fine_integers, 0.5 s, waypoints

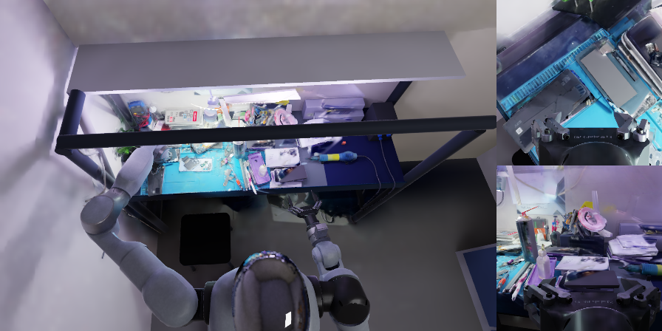R 415 -211 121, 95 16 -28, 16 -99 -3, 102. L 605 424 46, 14 15 -98, 80 -60 2, 85. Camera 9 39 1302, 42 -2 -91, -5 -100 0
41451,-21085,12076,-24107,-1662,-18129,10180,60518,42371,4649,-27250,-13759,-3051,8524

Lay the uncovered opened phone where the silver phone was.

41451,-21085,12076,-24107,-1662,-18130,10180,68417,39574,3864,-22006,-21569,-1792,8524
